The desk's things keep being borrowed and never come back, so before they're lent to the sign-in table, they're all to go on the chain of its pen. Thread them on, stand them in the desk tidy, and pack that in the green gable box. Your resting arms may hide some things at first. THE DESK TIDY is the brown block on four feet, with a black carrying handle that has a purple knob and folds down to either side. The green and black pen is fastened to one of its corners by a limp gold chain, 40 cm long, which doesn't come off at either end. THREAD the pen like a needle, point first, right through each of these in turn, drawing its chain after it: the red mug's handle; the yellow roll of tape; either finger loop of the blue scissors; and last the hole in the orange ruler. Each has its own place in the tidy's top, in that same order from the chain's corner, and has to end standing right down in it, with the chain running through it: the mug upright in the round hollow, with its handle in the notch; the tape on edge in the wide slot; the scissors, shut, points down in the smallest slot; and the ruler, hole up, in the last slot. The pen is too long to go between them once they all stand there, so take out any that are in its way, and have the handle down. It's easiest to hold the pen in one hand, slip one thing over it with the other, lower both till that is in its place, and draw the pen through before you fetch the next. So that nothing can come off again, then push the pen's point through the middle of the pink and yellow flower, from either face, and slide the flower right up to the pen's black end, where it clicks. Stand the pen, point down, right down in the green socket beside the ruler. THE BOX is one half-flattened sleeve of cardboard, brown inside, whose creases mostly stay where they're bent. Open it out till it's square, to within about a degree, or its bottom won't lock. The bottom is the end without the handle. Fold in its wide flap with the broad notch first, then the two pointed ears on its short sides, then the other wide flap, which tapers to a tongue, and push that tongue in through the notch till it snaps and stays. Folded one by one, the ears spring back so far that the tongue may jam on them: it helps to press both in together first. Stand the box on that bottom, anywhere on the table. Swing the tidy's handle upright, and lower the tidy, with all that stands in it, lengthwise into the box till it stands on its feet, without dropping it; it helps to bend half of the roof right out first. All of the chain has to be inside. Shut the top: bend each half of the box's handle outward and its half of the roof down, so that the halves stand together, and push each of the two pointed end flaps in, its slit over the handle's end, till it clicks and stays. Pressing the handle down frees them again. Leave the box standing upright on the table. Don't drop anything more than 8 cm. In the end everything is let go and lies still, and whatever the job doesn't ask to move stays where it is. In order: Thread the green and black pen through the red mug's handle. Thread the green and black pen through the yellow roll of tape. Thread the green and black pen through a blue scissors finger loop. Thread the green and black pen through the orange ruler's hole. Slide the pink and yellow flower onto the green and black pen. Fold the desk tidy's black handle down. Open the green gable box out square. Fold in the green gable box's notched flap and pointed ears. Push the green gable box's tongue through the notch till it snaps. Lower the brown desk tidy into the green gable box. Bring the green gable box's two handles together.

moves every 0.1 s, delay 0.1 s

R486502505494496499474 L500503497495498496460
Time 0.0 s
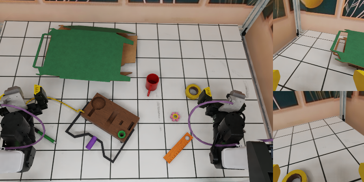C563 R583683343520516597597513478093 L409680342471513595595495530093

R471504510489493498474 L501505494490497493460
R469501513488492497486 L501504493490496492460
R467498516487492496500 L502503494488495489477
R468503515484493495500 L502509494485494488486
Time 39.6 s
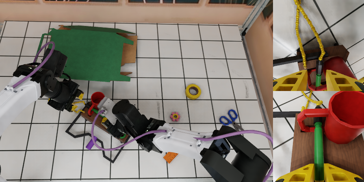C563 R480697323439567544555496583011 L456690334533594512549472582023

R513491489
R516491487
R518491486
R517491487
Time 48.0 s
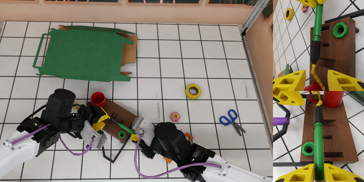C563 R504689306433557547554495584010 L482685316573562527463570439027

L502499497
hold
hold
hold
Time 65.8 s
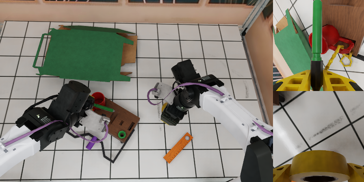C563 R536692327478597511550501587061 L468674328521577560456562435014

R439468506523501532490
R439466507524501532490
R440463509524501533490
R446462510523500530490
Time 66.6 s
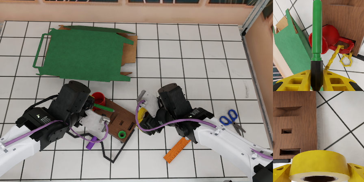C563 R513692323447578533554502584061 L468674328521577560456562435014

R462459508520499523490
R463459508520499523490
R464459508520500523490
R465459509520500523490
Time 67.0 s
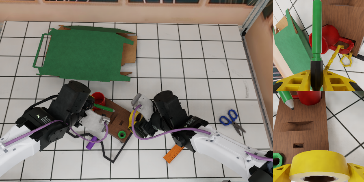C563 R505691321437568538554503584061 L468674328521577560456562435014

R465461508520501522490
R469469509518501520490
R473475510517500517490
R479475511515501515490
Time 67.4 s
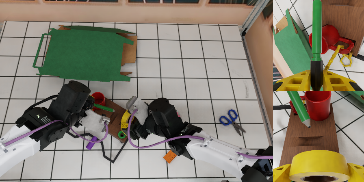C563 R498691320431558542554503584061 L468674328521577560456562435014

R482473512515500514490
R483475509513500512490
R484477508512499511490
R485480506511499510490
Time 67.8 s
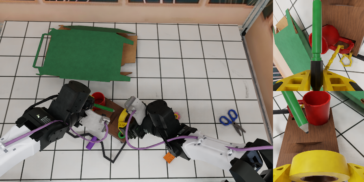C563 R496692322429554545555503584061 L468674328521577560456562435014

R487483505511499509490
R488483504510499508490
R490483503509499507490
R491483501508499506490
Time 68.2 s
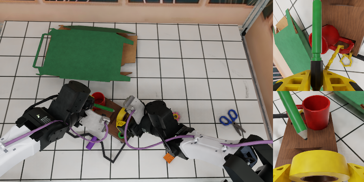C563 R495692323427551546555502584061 L468674328521577560456562435014

R492483501508499506490
R492483501508499506490
R492483501508499506490
R492483501507499506490
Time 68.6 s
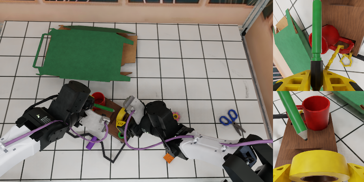C563 R495692323427550547555501583061 L468674328521577560456562435014

R492484502507499506490
R494484504506499506490
R495485505505500505490
R497487505504500504490
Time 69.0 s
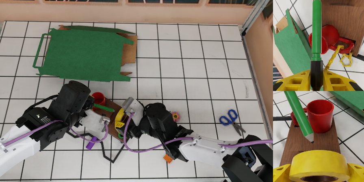C563 R493690323426547548554500584061 L468674328521577560456562435014

R498491503503500503490
R499494502
R500496502
R500498501
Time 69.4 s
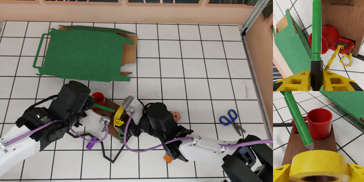C563 R492688324424543549554499584061 L468674328521577560456562435014

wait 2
R500499499 L500498500
R499497498500499500490 L499497500500501498490
R496496498 L499497499
R493494498 L500496499
R490492499 L499497499
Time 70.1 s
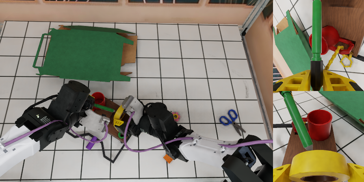C563 R492688324424543549554499584061 L468674328522577559455562436014

R487490500 L498498500
R484488502 L498498500
R483487504 L498498500
R484492504 L498501500
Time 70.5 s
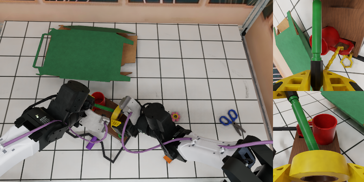C563 R489686323423542548553499585061 L468674328523577559456563436014

R486499503 L499505500
R491509502497501498490 L499511500
R494514502497501498490 L499515499
R495513502 L499518499
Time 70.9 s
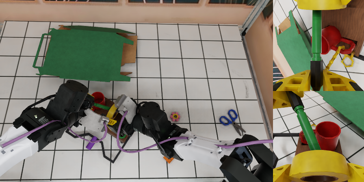C563 R486685323423541548552499585061 L468674328524577560456563436014

R495510502 L500517499
R496509502 L501516500
R497508502 L501515500
R497509501 L502516500
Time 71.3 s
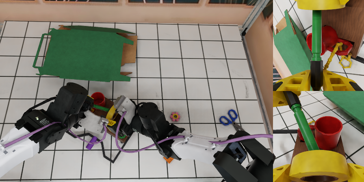C563 R486688324423542548553499585061 L467676328523576560456563436014

R498510500 L502516499
R499509500 L502515499
R499509499 L502514498
R500508499 L502513498
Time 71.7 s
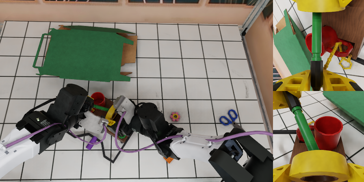C563 R485689324423541548553499585061 L467677328523576561457564437014

R500508498 L502513498
R500508498 L502513498
R500509498 L502513498
R500508498 L501512498
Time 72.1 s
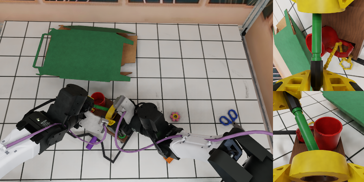C563 R485689324423541549553499585061 L467677328524575561457565437014

R500506498 L500510499
R500502499 L500506499
L500504499
L499502499
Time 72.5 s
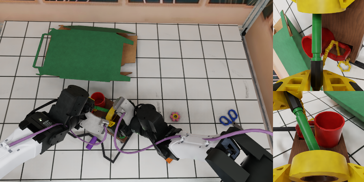C563 R485691324423543548553499585061 L467680328523576560456564436014

L499502499
L499502499
L499502499
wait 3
R500500500 L500501499
R500501500 L500502499
R500502500 L500503499499501500490
R500503500 L499504499
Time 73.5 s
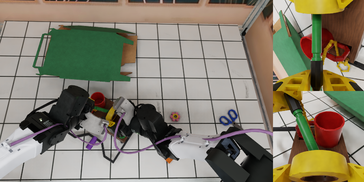C563 R485691324424543548553499585061 L467681328523577560456563436014

R500504500 L500504500
R500504500 L501503500
R500504500 L502502501
R500504500 L502501502
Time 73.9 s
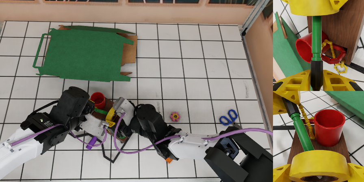C563 R485692324424543548553500585061 L467683327523578558455562435014

R500506500 L502503502
R500508500 L502504502
R500509500 L502506502
R500506500 L502503503
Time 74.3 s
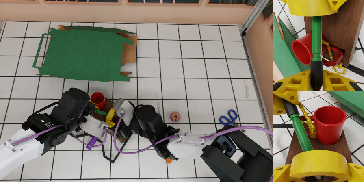C563 R485694324424543548553500585061 L467684327523578558455561435014

R500503500 L503499503
L503497503
L503496503
L502497502
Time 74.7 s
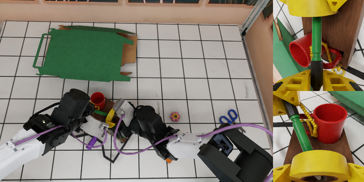C563 R485695324424543548553500585061 L467686327523578558455562435014

L502497502
L502497502
L501498501
hold
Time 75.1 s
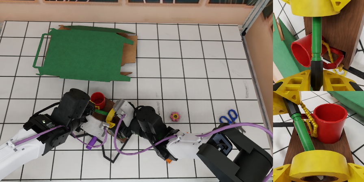C563 R485695324423542548553499585061 L467685327524577559456562436014

hold
hold
hold
R500500499500500500514
R500500500500500500510
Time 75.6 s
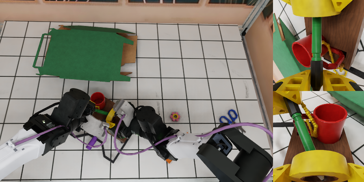C563 R485695324423542548553499585062 L468685327524577559455563436014

R500501499500500499507
R501503499
R501503499
R501503499
R507500495498499498500
R514498491498498497500
R517499492496491493500
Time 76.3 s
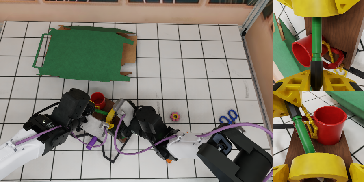C563 R485694324423542549553499585071 L468685327524577559455563436014

R516497495495485491500
R513499499494480488500 L504504500499500495490
R509499499494477487500 L507509499499500490490
R507498495493475487500 L510513499498499486490
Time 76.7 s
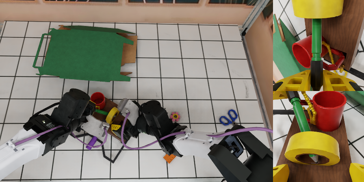C563 R490696323423551538545500589071 L468686327526577558456563436014

R509500492492473487500 L511513501498498483490
R512503490491473486500 L514509503499497481490
R513507489490473485500 L517509503499498480490
R512511486490479488500 L517509503498498481490
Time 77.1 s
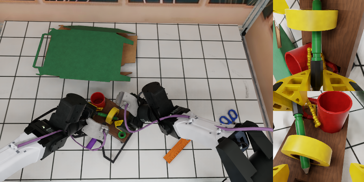C563 R491694326423560523528499596071 L470690326534575557462566435014

R511512483491486492500 L517507504498498482490
R510509483492491496500 L515504504498497484490
R506504489494494498500 L511501503499497488490
R505501493495496499500 L510501503499497489490
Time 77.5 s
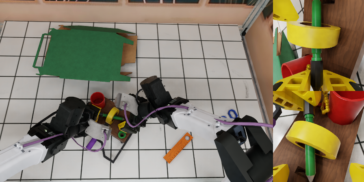C563 R493696324427568510514501599071 L474693326544570556472570434014

R504500495495497500500 L510502503498498489490
R503499497496498500500 L511505502498498488490
R501498499 L511505501497498488490
R500498499 L508503502498498491490
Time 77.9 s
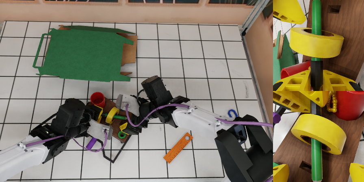C563 R494697322427568505511504599071 L476694326550566556479572434014

L506499503499498493490
L504498503499498495490
L503500502499498496490
L502502501498499497490
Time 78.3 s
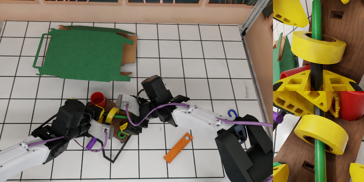C563 R494696322427568503510506599071 L478694326553563556483573434014

L501502501498499497490
L501502500498499498490
L500502501
hold
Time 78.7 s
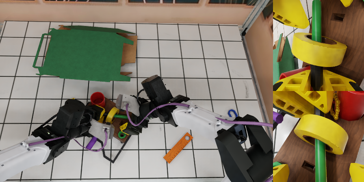C563 R494696322427568503510506599071 L478694326554563556485572433014

hold
hold
hold
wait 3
R501499501501501500460
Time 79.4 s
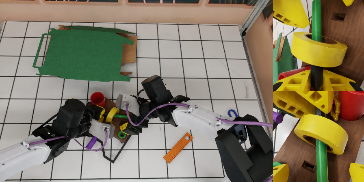C563 R494696322427568503510506599071 L478695326554563556486572432014

R502498502500502500460
R502498502501502500460
R502498502501502500467
R501498501501502500477
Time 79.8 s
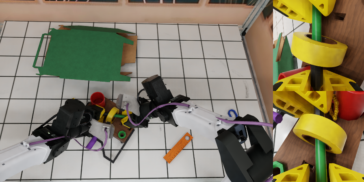C563 R495696322427568504511506599017 L478695326554563556486572432014

R500498500500501500489
R501498499500501500490
R501498500500501500490
R501498500
R500498500
R501498500
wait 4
L499499500500500500514
L499499500500500500509
L499500500500500500507
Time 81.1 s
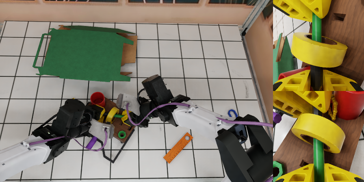C563 R495696322427569505512506599011 L478695326554563556486572432019

hold
R500502498
R500502498
R500502498
R500502498 L494495495
R500502498 L488490491
R500502497500504499490 L483486487
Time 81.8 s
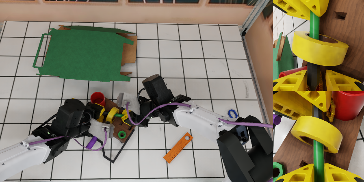C563 R495695323427568505513506599011 L478695326554563556486572432023

R500502495500509498490 L482484483
R499501495500514497490 L488492485
R495497497500517497490 L494501486497503502500
R493495499501518498490 L499506489496503502500
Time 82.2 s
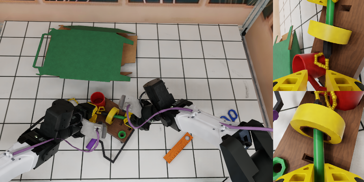C563 R497697321431571510521507598011 L472688325553560559489575434023

R494496501501519498490 L500506490496503501500
R496498502500520497490 L501504492498503501500
R496498503500521497490 L501503493498503500500
R497497502501520498490 L501502494
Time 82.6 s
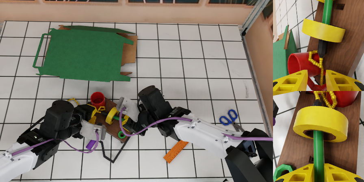C563 R496697319436575520536506593011 L472690324553563557487573433023

R499497502501518498490 L502500496
R502497502502514499490 L501498498
R504496501502509500490 L501498499
R507497499502506501490
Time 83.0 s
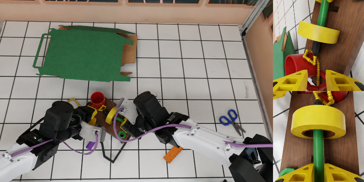C563 R496696317442577528549506587011 L472690322554563556486572432023

R507497498502503501490
R506497497502502502490
R506497498502502502490
R507497497
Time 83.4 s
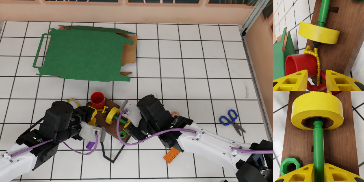C563 R499696315443577529551505586011 L472690322554563556486572432023

R507496498
R511496497
R515497495
R517498494
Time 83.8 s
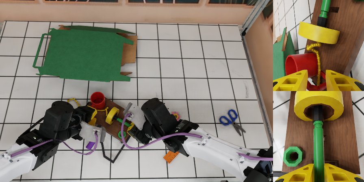C563 R502696313443577530552505585011 L472690322554563556486572432023

R515498493
R512499493
R508500495
R507502494
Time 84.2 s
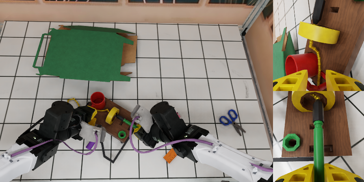C563 R507695311443575533554504584011 L472690322554563556486572432023

R507503494
R508503492
R508502492
R508502492
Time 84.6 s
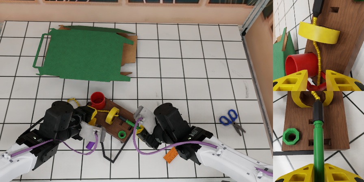C563 R510694310443575533554504584011 L472690322554563556486572432023

R507503493
R505503494
R503503496
R501504496
